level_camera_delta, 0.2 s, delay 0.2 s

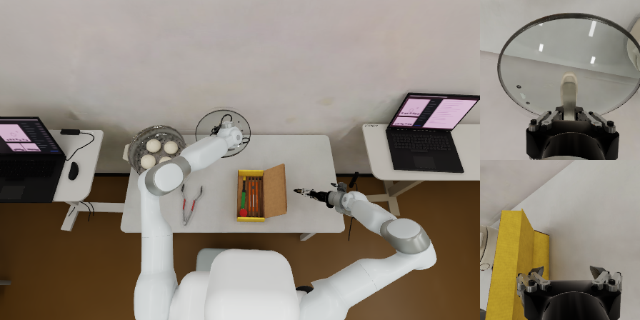R 312 1288 430, -59 71 39, 76 65 -2, 89. L -87 1117 718, -14 77 63, -97 0 -22, 20. Camera 1413, 0 90 43, 100 0 0

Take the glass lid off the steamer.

R500500500500500500501 L506554505501522500480
